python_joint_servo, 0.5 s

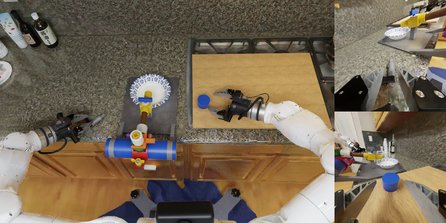R joints 21 -39 -60 -80 102 -28 45, 548 -131 98, 42 87 -26, 90 -43 0, 69. L joints 133 16 -96 -68 -81 -26 -53, 505 407 53, 61 -62 -49, -77 -60 -20, 33. Camera -12 0 1031, 49 6 -87, 0 -100 -7
right.servo_j([0.370, -0.677, -1.055, -1.391, 1.787, -0.495, 0.783])
right.gripper.move(0.069)
left.servo_j([2.318, 0.272, -1.675, -1.195, -1.407, -0.452, -0.932])
left.gripper.move(0.033)

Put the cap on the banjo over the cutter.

right.servo_j([0.299, -0.749, -1.025, -1.353, 1.809, -0.520, 0.747])
right.gripper.move(0.070)
left.servo_j([2.319, 0.272, -1.674, -1.194, -1.409, -0.452, -0.933])
